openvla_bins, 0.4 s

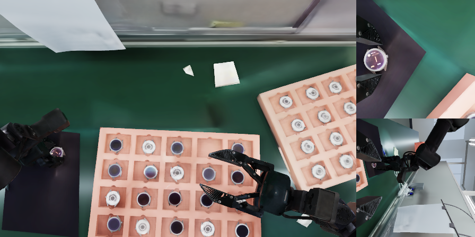R 61 109 502, -94 -30 15, 33 -91 24, 60. L -389 109 755, -2 24 97, 59 79 -18, 52. Camera 785, 2 -24 -97

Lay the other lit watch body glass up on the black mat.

128 128 128 128 128 128 150 128 127 120 127 128 128 140
